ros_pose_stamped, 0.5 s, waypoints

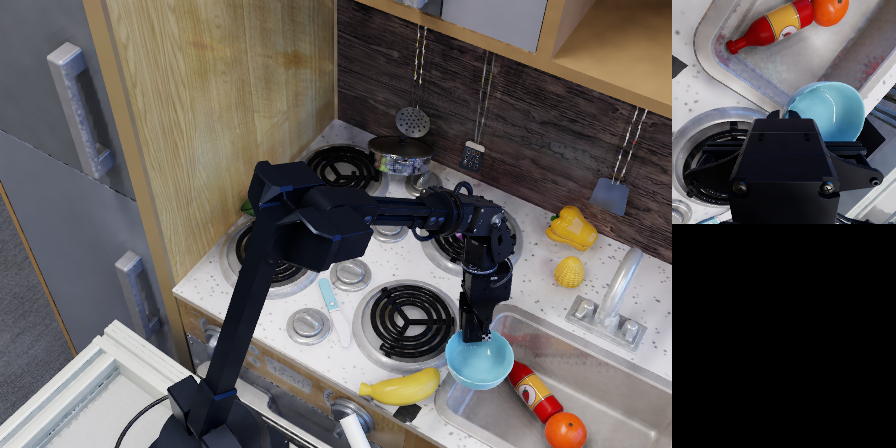R 302 -131 55, -20 -18 -96, -71 -65 27, 4. Camera -228 -323 874, 52 38 -76, 59 -81 0
pose: {position: {x: 0.3020, y: -0.1313, z: 0.0545}, orientation: {x: 0.907, y: -0.399, z: -0.056, w: 0.125}}
gripper: {position: 0.0044}

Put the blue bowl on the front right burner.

pose: {position: {x: 0.3151, y: -0.0630, z: 0.0855}, orientation: {x: 0.913, y: -0.390, z: -0.051, w: 0.111}}
gripper: {position: 0.0000}
